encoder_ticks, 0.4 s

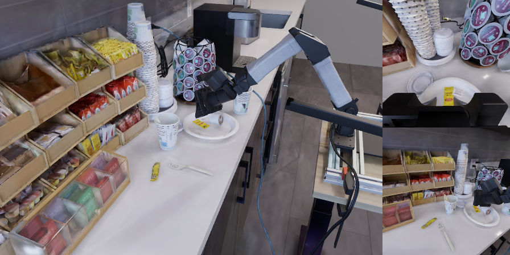R joints 21 125 84 -1 35 31, 533 119 54, 78 -32 -54, -42 -91 -6, 43. Camera 119 1219 681, 33 -80 -50, -92 -38 0
2286,3474,3007,2039,2448,2403,43

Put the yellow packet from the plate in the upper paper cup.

2285,3512,3014,2024,2458,2415,44
